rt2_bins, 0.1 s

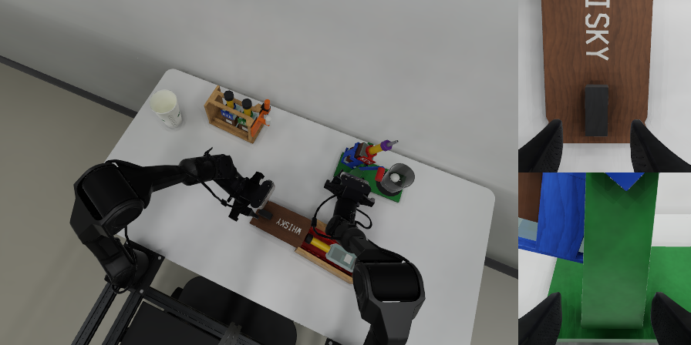R 487 -159 32, 88 2 -47, 2 -100 -1, 59. L 277 59 59, -5 -53 -84, -100 10 -1, 42. Camera 109 -19 869, 31 14 -94, 42 -91 0

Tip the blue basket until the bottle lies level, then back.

0 128 128 128 128 128 127 108 128 128 128 128 128 128 148
